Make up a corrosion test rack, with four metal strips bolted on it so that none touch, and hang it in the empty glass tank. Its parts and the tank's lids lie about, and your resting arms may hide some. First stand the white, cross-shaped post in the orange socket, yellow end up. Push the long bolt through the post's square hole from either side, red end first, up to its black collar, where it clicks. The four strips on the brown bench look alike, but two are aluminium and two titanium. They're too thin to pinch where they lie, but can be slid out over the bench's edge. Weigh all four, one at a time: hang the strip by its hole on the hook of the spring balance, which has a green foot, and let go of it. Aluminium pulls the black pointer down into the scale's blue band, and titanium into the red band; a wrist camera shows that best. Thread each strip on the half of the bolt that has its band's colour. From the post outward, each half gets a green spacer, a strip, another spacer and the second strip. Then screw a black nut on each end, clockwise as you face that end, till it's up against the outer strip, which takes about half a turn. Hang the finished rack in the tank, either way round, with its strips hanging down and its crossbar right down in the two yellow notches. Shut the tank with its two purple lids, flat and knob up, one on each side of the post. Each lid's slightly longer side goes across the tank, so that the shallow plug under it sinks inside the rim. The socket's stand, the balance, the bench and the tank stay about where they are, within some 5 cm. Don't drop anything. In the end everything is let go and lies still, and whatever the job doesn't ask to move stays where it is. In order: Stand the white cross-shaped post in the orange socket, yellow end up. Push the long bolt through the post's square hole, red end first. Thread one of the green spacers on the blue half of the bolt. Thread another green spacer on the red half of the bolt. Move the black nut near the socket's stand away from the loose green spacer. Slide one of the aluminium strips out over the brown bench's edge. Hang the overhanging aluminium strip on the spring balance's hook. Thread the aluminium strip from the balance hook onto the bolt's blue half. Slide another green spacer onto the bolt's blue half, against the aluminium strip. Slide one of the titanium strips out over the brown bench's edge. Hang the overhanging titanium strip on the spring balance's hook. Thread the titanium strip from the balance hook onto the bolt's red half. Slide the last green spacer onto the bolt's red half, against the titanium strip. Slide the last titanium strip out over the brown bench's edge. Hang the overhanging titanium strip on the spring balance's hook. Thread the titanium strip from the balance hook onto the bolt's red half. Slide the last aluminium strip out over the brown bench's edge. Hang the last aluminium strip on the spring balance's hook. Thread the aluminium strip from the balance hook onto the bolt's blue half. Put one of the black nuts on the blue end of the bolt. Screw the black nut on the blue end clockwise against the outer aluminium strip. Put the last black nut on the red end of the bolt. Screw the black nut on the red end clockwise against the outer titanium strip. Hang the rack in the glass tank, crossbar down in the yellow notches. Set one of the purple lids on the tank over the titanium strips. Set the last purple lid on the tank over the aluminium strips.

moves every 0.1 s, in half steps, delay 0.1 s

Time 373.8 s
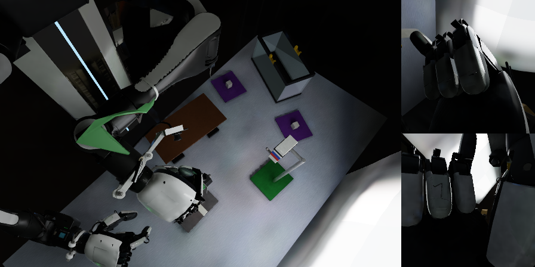C569 R456692254572512569431518570044 L491644273505600505568501427043

L495532478
L495528480
L499522484
L499520488
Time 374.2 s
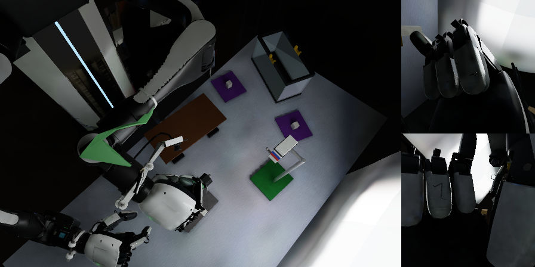C569 R456692254572512569431518570044 L491650269505600506568501427043

L500516492
L502512496
L504512500
L506514504
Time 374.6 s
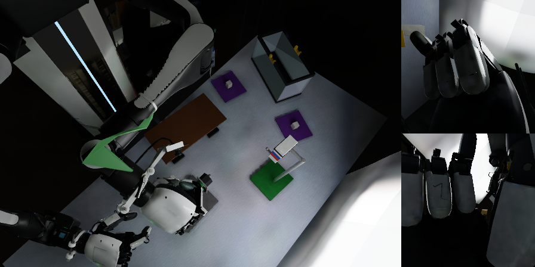C569 R456692254572512569431518570044 L491653268505600506568501427043

L506516506
L506510506
L502504502502502498460
L502500500500502498460
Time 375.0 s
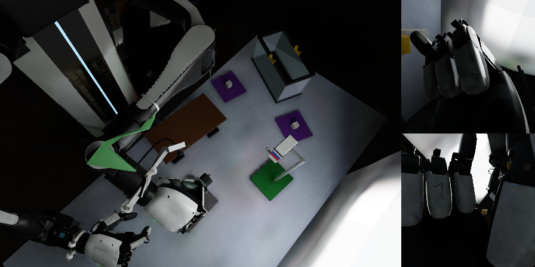C569 R456692254572512569431518570044 L492655269505600506569501427035

L500500500500500500475
L500502500500500500488
L500502498500500500488
L500502500500500500488
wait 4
L502494500
L504490498498500498490
L504484498
L504480496496500496490
L506480498
L506474496
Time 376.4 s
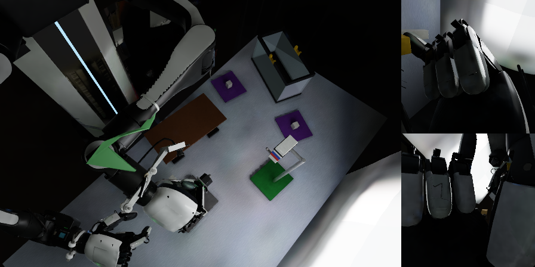C569 R456692254572512569431518570044 L492655269506600506568501427016

L506470496
L506468496
L506468496
L506466496
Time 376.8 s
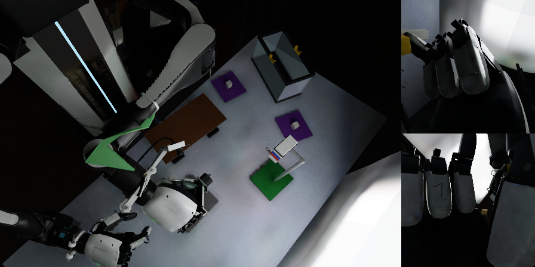C569 R456692254572512569431518570044 L492653269506600506568501426016

L504468496
L504468498
L504466498
L506468496
